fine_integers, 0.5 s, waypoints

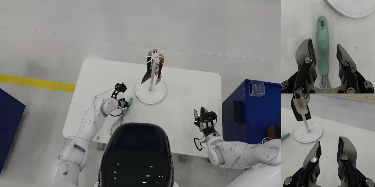R 463 -288 257, 92 34 -18, 34 -94 0, 32. L 559 109 48, 38 -47 -80, -36 -87 34, 41. Camera 78 -8 1292, 41 3 -91, 7 -100 0
46325,-28806,25706,-22167,-3964,-18567,3179,55871,10882,4767,26004,-3790,6454,4057

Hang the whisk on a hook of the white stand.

46339,-28763,25731,-22141,-3976,-18578,3288,56139,10615,2753,26077,-3743,6323,3990
